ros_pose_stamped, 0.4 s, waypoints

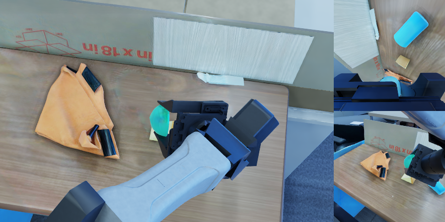R 341 -78 101, 59 43 -69, -76 -1 -65, 56. Camera 43 -140 823, 40 7 -91, 17 -99 0
pose: {position: {x: 0.3414, y: -0.0779, z: 0.1006}, orientation: {x: -0.704, y: 0.590, z: -0.094, w: 0.384}}
gripper: {position: 0.0562}

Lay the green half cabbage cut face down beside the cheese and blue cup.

pose: {position: {x: 0.3176, y: -0.1101, z: 0.0828}, orientation: {x: -0.566, y: 0.752, z: 0.081, w: 0.329}}
gripper: {position: 0.0507}
